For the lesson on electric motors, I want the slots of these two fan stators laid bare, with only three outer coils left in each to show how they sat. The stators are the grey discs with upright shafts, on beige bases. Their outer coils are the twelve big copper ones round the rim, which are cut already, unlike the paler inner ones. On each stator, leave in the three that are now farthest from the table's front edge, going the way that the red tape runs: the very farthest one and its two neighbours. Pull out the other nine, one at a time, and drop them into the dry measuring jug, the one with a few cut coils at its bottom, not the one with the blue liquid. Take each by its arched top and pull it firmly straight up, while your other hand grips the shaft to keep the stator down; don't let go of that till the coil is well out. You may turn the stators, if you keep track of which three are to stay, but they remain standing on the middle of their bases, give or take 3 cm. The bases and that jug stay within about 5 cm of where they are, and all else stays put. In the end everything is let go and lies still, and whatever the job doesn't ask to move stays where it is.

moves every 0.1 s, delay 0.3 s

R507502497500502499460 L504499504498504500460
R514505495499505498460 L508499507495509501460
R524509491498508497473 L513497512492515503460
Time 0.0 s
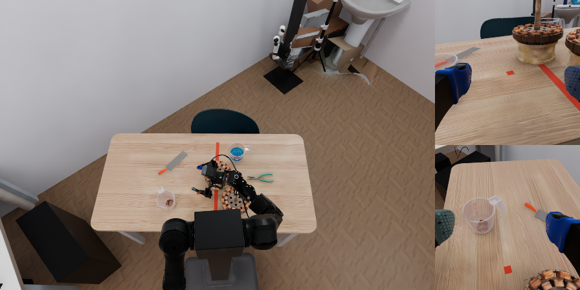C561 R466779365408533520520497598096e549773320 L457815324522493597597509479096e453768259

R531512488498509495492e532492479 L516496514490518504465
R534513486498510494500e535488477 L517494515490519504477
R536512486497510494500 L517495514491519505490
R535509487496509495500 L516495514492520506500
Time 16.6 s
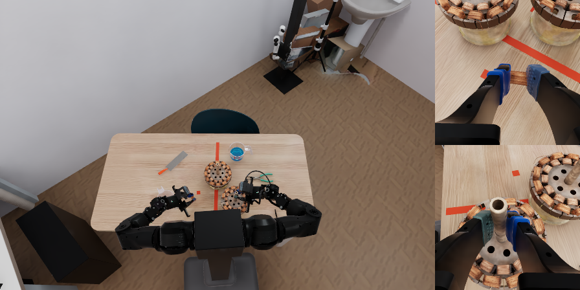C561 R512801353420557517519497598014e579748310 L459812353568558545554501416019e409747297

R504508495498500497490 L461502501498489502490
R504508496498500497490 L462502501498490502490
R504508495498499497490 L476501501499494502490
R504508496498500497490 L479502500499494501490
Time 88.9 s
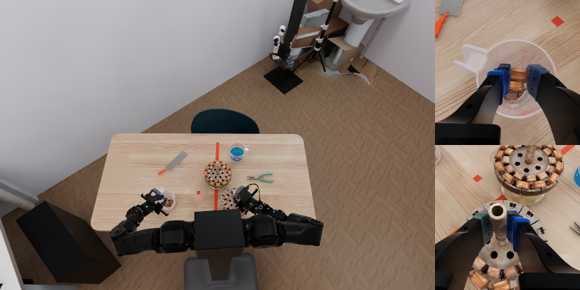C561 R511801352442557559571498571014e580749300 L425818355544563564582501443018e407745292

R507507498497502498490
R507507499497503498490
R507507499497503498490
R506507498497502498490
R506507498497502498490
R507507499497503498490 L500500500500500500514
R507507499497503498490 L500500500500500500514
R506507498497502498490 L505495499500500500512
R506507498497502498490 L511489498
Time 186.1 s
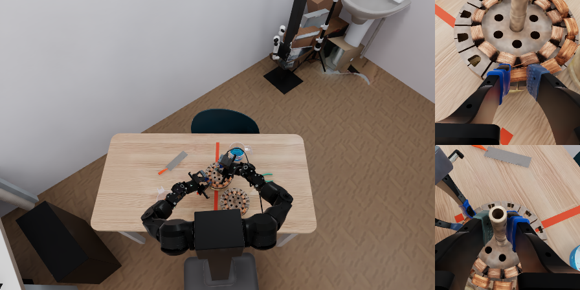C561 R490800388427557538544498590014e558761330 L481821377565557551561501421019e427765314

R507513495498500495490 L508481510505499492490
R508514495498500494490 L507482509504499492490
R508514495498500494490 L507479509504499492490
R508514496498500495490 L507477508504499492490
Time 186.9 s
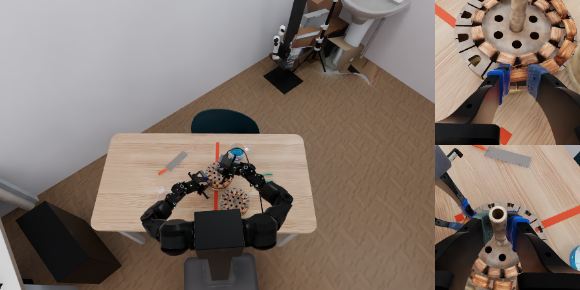C561 R490800388427557537544498590014e558761330 L481818377567554552561500421019e426765313

R508513496498500495490 L499493503
R508513496498500495490 L498496503
R508514495498500495490 L499496503
R508514495498500495490 L499495503
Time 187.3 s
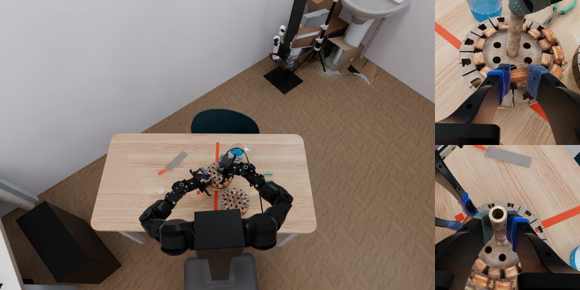C561 R490800388427557537544498590014e558761330 L484813379569550553561499421019e426764313

R508513496498500495490 L499496502
R508513496498500495490 L499498501
R508513496498500495490
R508514496498500495490
R508513496498500495490
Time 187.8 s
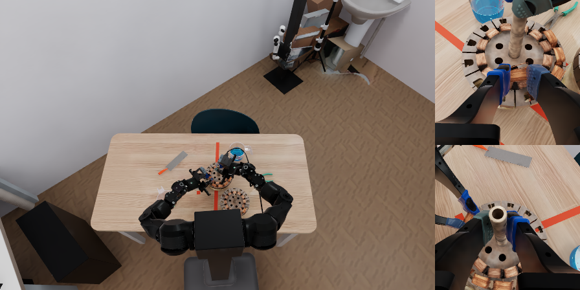C561 R490800388427557537544498590014e558761330 L483812379569549553562499421019e425764313

R506511497498501496490 L494495498
R505508498499501497490 L488491495500499501490
R505508498499501497490 L477493490499497502490
R505508498499501497490 L470498486498496503490
R505508498499501497490 L465505483497495504490
R505509498498501497490 L464506483497495503490
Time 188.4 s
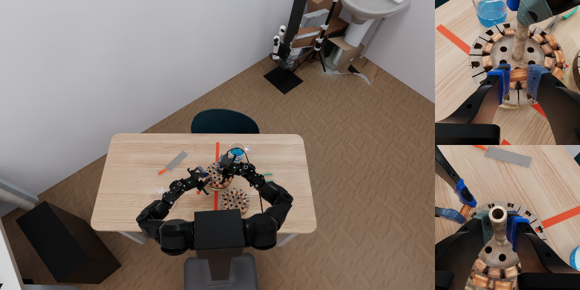C561 R490800388427557537544498590014e558761330 L480808379568548556563500422019e422761310

R505509498498501497490 L465507483497495503490
R505508498499500497490 L465507484497495503490
R505508498499500497490 L466506484497495503490
R505509498498501497490 L466506484497495503490
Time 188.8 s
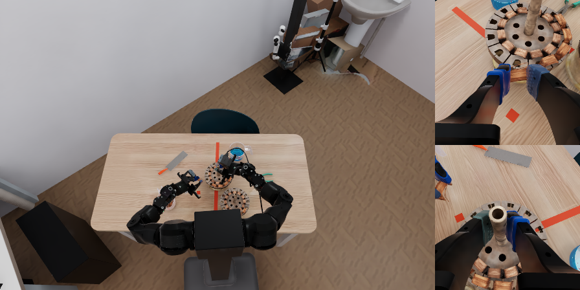C561 R490800388427557537544497590014e558761330 L466809373562552559568501427019e415757304

R505508498498501497490 L466505483497495503490
R505509498499500497490 L466505483497496503490
R505508498499500497490 L466506483497496503490
R505508498499501497490 L465506484497495503490
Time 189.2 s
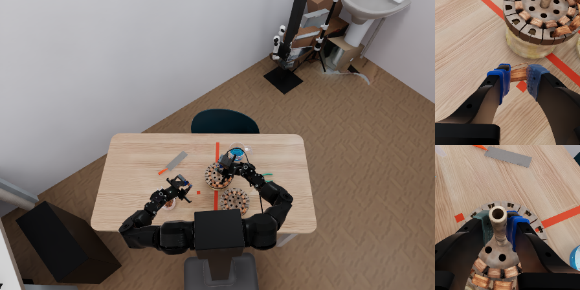C561 R490800388427557537544498590014e558761330 L454810368556555561573501432019e411751299

R505509498499501497490 L464507483496495503490
R505509498499501497490 L464506483496495503490
R505508498498500497490 L477505489498497502490
R505508498499500497490 L480506490498497502490
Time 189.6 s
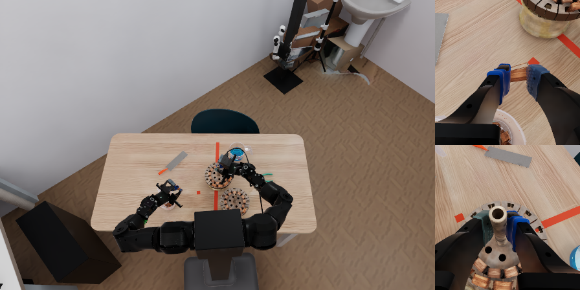C561 R490800388427557537544498590014e558761330 L442811362551558563577501436019e408746295

R505508498499501497490 L481506490498497501490
R505508498499501497490 L480507488497497502490
R505509498499501497490 L486505492497498501490
R505508498499500497490 L490506493
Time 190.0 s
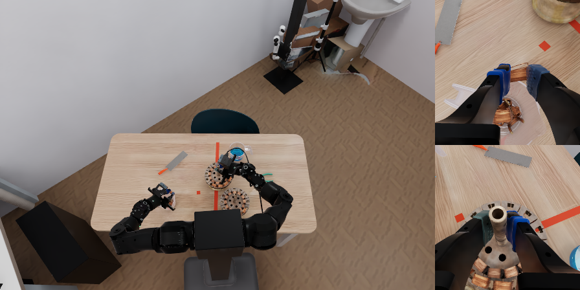C561 R490800388427557537544498590014e558761330 L434812359548560565580502440019e407743293

R505508498499500497490 L491508494
R505508498499501497490 L492509494499499501490
R505508498499501497490 L495508494
R505508498499500497490 L498509495
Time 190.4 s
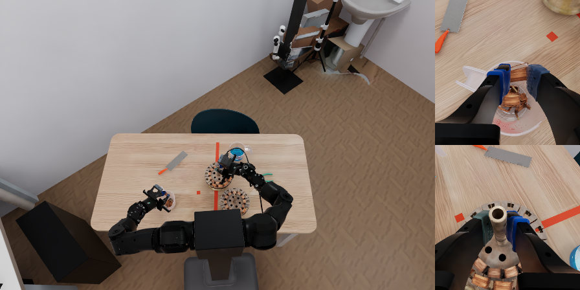C561 R490800388427557537544498590014e558761330 L427813357545561565581502442019e407742292

R505509498499500497490 L498511496
R505508498499500497490 L499511496
R505508498498501497490 L500509497
R505508498499501497490 L501506497
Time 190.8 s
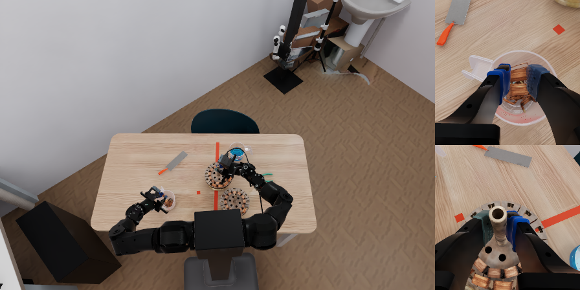C561 R490800388427557537544498590014e558761330 L425816356544562565582503443019e407743292

R505508498499501497490 L502504497
R505509498499501497490 L502502498
R505509498499500497490 L501502498
R505508498498501497490 L501503498
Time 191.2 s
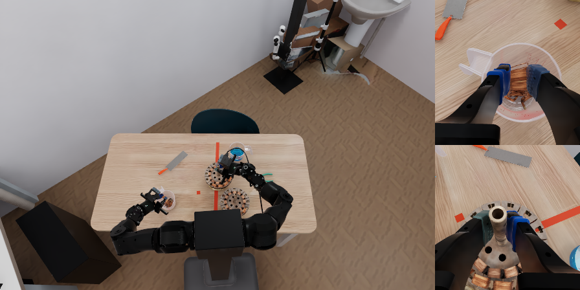C561 R490800388427557537544498590014e558761330 L425817356544562565582502443019e407745293

R505508498498501497490 L501503498
R505508498499501497490 L501502498
R505509498499500497490
R505508498499500497490
R505508498499501497490 L501500500499500500514
R505509498499501497490 L501501500500500500514
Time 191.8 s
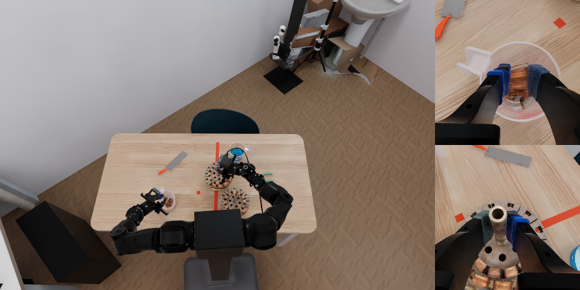C561 R490800388427557537544498590014e558761330 L425818355544562565582502442019e408745293

R505508498499501497490 L505495501500499500511
R505509498499500497490 L510489502
R505508498499500497490 L522489504500498499500
R505508498499501497490 L527493506501497500500
R505509498499501497490 L535497506500497499500
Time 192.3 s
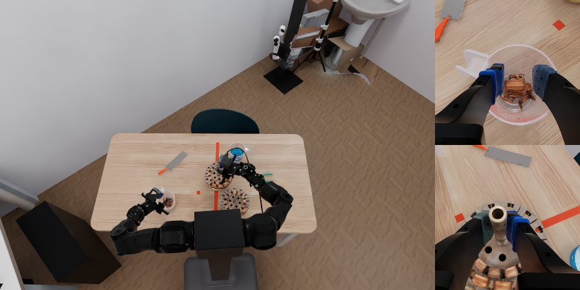C561 R490800388427557537544498590014e558761330 L428816356545562565582501443031e407745292

R505509498499501497490 L536499507500497498500
R505508498498501497490 L539500507501497497500
R505508498499501497490 L538500508501497498500
R505508498499501497490 L539500508501497498500
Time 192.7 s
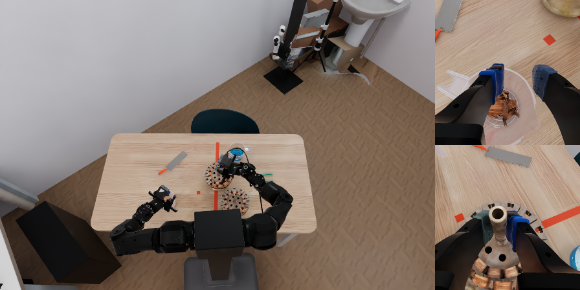C561 R490800388427557537544498590014e558761330 L439815358540562567585503447031e408745292

R505508498499500497490 L539499508501497498500
R505509498499500497490 L540499508501497497500
R505509498499500497490 L540499508501497497500
R505508498498501497490 L539499508501497498500
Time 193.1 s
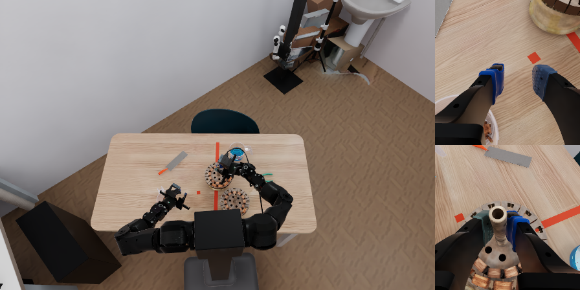C561 R490800388427557537544498590014e558761330 L452816362536561570588503452031e411751294

R505508498499501497490 L540499508501497498500
R505508498499501497490 L540499509502497498500
R505509498499501497490 L540499509502498497500
R505508498499500497490 L527498505
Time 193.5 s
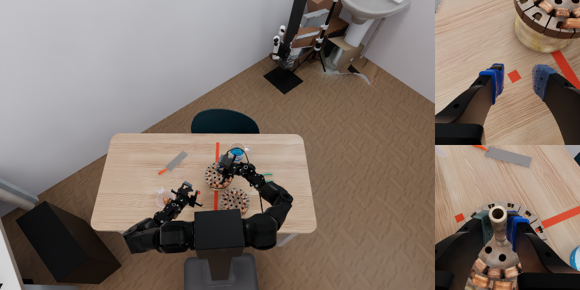C561 R490800388427557537544498590014e558761330 L465817365533560573590502457031e416759296

R505508498499500497490 L521500506500498499500e516514502
R505509498499501497490 L518502507500497500500e517514503
R505508498499501497490 L523501506501497498500
R505508498499500497490 L514502503
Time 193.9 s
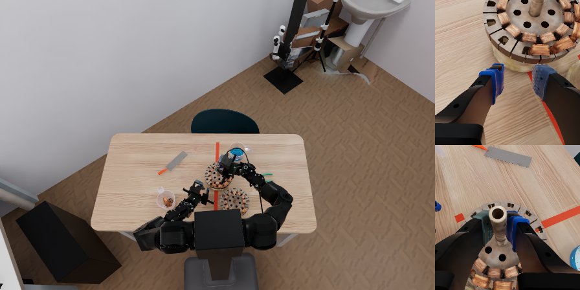C561 R490800388427557537544498590014e558761330 L476817367532559574591502459031e422766299

R505509498499500497490 L511503503
R505508498499501497490 L508505504
R505508498498501497490 L509504505
R505508498499501497490 L508503504
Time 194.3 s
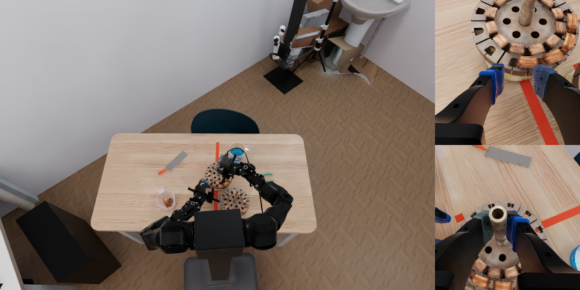C561 R490800387427557537544498590014e558761330 L482817369531557576592501462031e427769300

R505508498499500497490 L505504504
R505508498499500497490 L504505504
R505508498499501497490 L503506505
R505509498499501497490 L504504505
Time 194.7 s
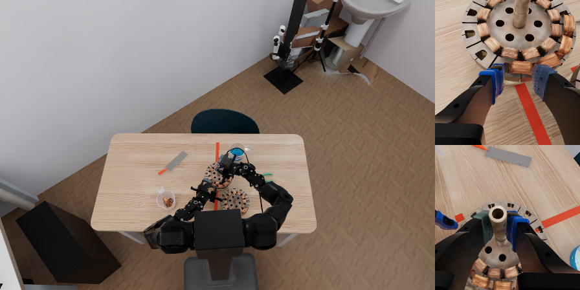C561 R490800388427557537544498590014e558761330 L485819370531557576592500462031e430771301

R505509498498500497490 L502502503
R505508498499500497490 L501499502
R505508498499501497490 L500500501
R505508498499501497490
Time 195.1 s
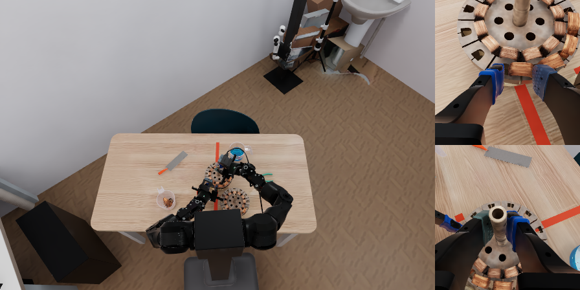C561 R490800388427557537544498590014e558761330 L486821372530558576593501462031e431772302

R505508498499501497490
R505508498499501497490
R505509498499501497490
R505509498499501497490
R505508498499500497490 L501500501
R505508498499500497490 L501501501
R505508498499501497490 L501501501
R505508498499501497490 L501502500
R505508498499501497490 L501502500500499500470
R505508498499500497490 L501501499499499500470
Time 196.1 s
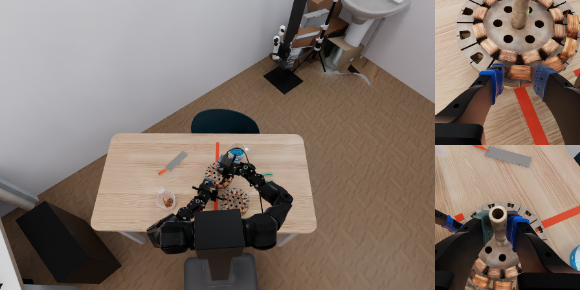C561 R490800388427557537544498590014e558761330 L486821372530558576593501462031e432772303

R505508498499500497490 L500501499499499500483
R505508498499500497490 L499500499499499500484
R505509498498500497490 L500496501501499500484
R505509497498500497490 L501492504503499500490
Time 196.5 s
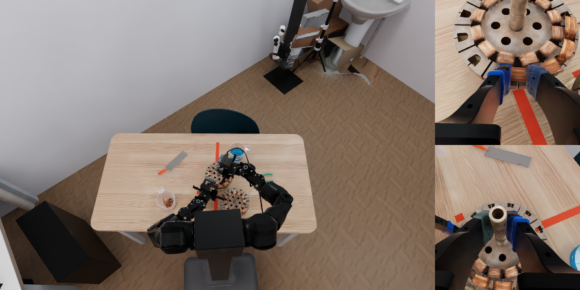C561 R490800387427557537544498590014e558761330 L487821372531557576592501462018e432772303

R506511497498501496490 L502487507505500498490
R507512496498501495490 L504484509507501498490
R508513496498501495490 L505481510508501497490
R508514496498501495490 L505480511509501497490
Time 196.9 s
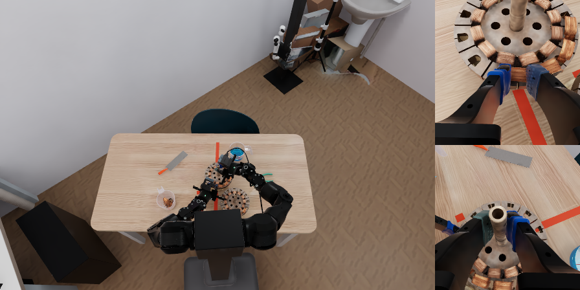C561 R490800387427557537544498590014e558761330 L487820372530557576593501462018e432772303

R508514496498500495490 L505477511509500497490
R508513496498500495490 L505475511509500497490
R508513496498500495490 L505474510508501497490
R508513496498501495490 L499489503
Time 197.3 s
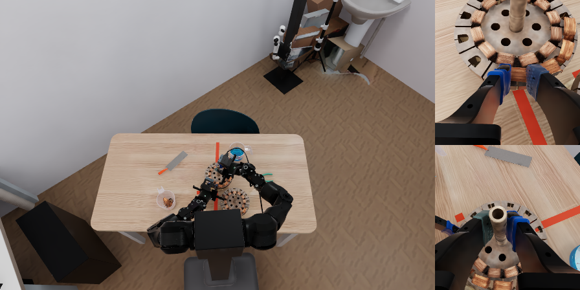C561 R490800387427557537544497590014e558761330 L487820372531556577592502462018e432772303

R508513496498501495490 L498492501
R508513496498500495490 L497494501e500501496
R508513496498500495490 L498496501e501502495
R508514496498500495490 L498498500
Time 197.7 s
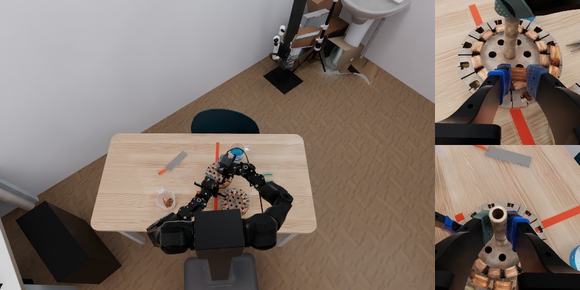C561 R490800387427557537544497590014e558761330 L490812375534549581592502460018e432772304

R508513496498500495490 L501502497
R508513496498500495490
R508513496498501495490
R508513496497500495490
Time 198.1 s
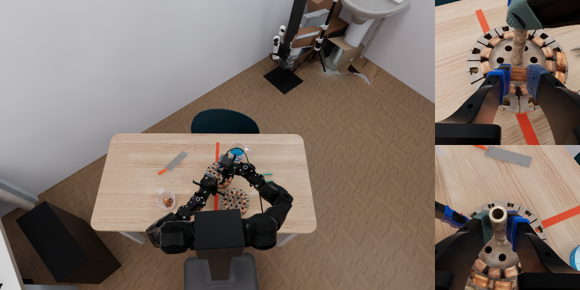C561 R490800387427557537544497590014e558761330 L488810377532548582592503462018e431771303

R508513496498500495490
R508513496498500495490
R508513496498501495490
R504506499499501498490 L494495497
R500499501500501502490 L487491494499499500490
R499497502500501502540 L473494491498498501490
R499496502501501503540 L464499489497498502490
R500492502501501503534 L459503488497499503490
R501490502501502503514 L459504489497499502490
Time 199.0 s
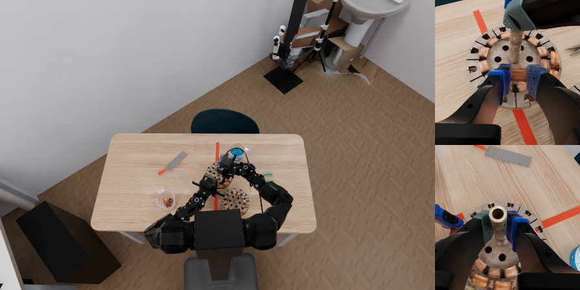C561 R490801387427558537543498590021e558761330 L486807374533548581592501462018e428770300

R504484501501502503500 L459505489497498502490
R506480499501501504500 L459505489497498502490
R511476498501501503500 L460505488497498502490
R514474497501502503500 L459505489497498503490
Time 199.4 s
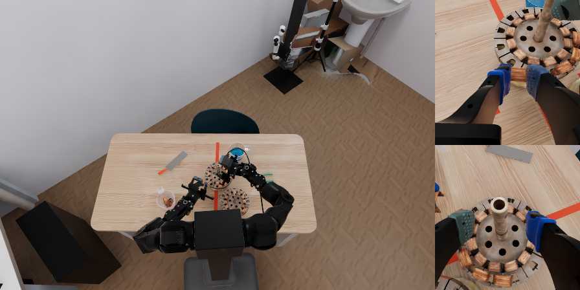C561 R492800386428559536543497590054e559760329 L473808370532552579592501462018e420764296

R514472497502502503500 L460505488497499503490
R515472497502502503500 L459504489497498502490
R511477498501502503500 L457505489497498503490e489480488
R508482500501502503500 L457506489497498503490e491481490
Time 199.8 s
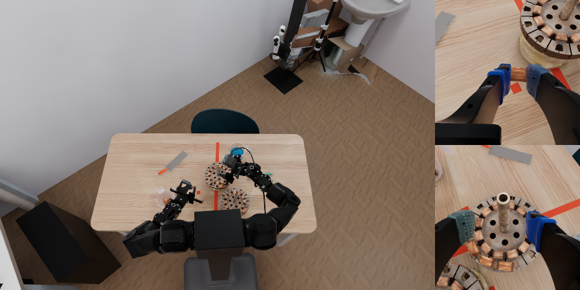C561 R497793383427558536543498590055e565757326 L459810365531555577593501462018e413756291

R502488502501501503500 L458506488496498503490
R499490504502501503500 L458506487496498503490
R497491504502501503500e502494504 L472502494498498502490
R497491504501502504500e502493504 L475504494498498502490
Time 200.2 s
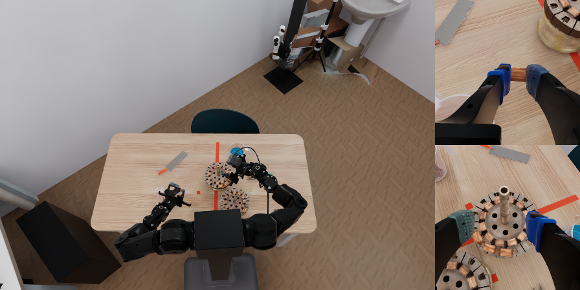C561 R501789382428559536544498590055e569754324 L445811360530559575593500463018e410749287

R497491504501502503500 L476504494
R497491505502502503500 L472505494498498502490
R497493503501501503500 L481502497499498502490
R498497502 L486502498
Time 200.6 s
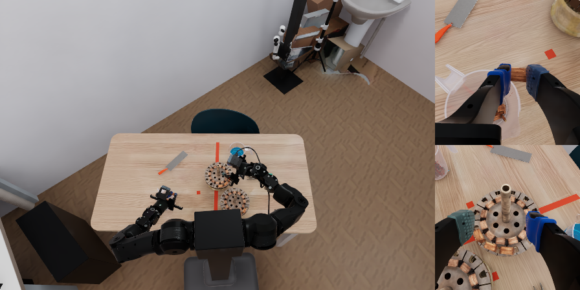C561 R501789381428559536543498590055e570753324 L437812358529561574593500464018e408745286

L487504498500499501490
L486506498
L489504499
L492502500
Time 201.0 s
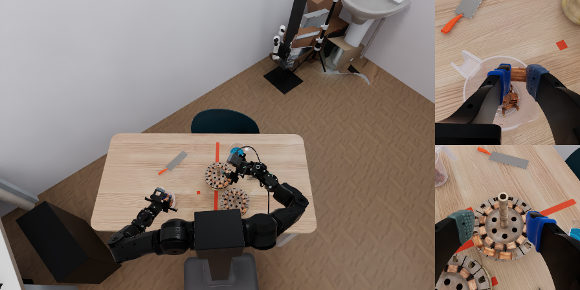C561 R500787382426557537544498590055e570753325 L430814356527562574594500465018e407743286

L495504500
L496505500
L496507500
L496506501
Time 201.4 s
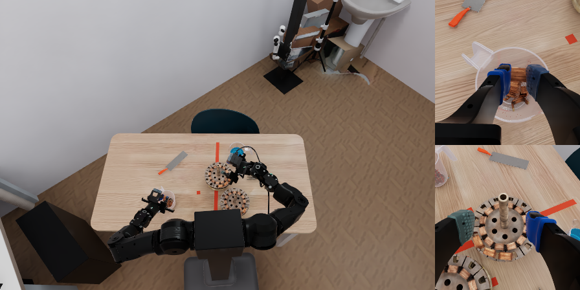C561 R500787382426556537544499590055e570753325 L427816355526563574594501466018e407743286

L497504501
L498500502
L499499502
L499499502
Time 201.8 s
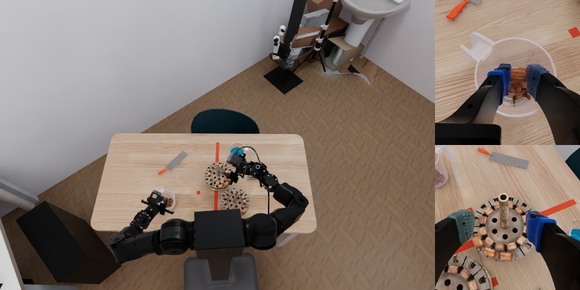C561 R500787382426556537544499590055e570753325 L426818354526563573594501466018e408745286

L499499502
L499499501
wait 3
L499500501499500500514
L499500500499500500514
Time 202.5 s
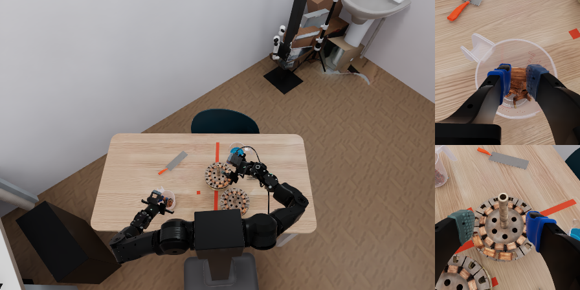C561 R500787382426556537544499590055e570753325 L426818354526563573594501466018e408745286

L499493501500500501526
L500487500500500500516
L500476499500500500509
L499469498
L499472498
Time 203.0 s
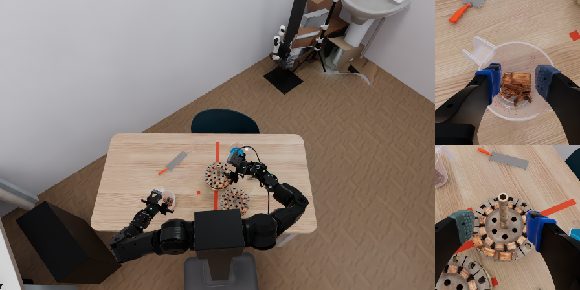C561 R500787382426556537544499590055e570753325 L426817355526562574594501466040e408744286

L499480497
L499490498
L500496499
hold
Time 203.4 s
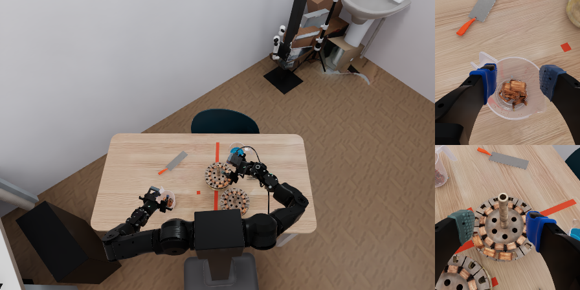C561 R500787382426556537544499590055e570753325 L426806355525562574594501467045e405734287

hold
hold
hold
hold
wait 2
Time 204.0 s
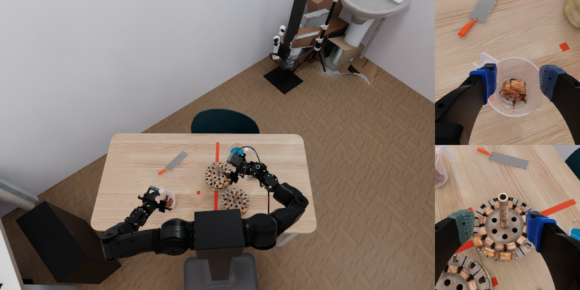C561 R500787382426556537544499590055e570753325 L426805355526563574594501466045e404731287

hold
hold
hold
hold
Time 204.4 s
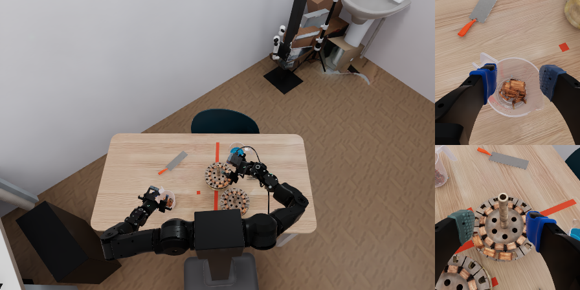C561 R500787382426556537544499590055e570753325 L426805355526563574594501466045e404731287

hold
hold
hold
hold
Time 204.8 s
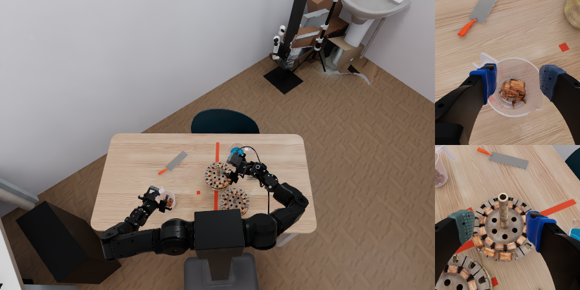C561 R500787382426556537544499590055e570753325 L426805355526563574594501466045e404731287

done
